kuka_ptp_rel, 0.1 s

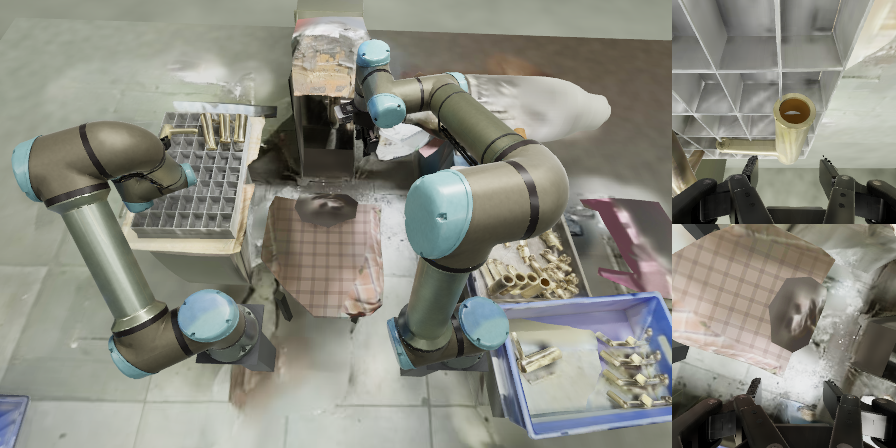R joints 103 -76 96 -111 -91 84, 524 -47 363, 0 0 -100, 94 34 0, 61. L joints 116 -37 102 -207 -111 16, 668 671 191, 82 1 -57, 0 100 1, 60. Camera -187 33 1217, 46 -1 -89, 2 -100 2

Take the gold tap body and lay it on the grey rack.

R: GRIP(60.0)
L: PTP_REL {A1 0.28, A2 -1.28, A3 0.86, A4 0.51, A5 -0.22, A6 0.19}
L: GRIP(60.2)
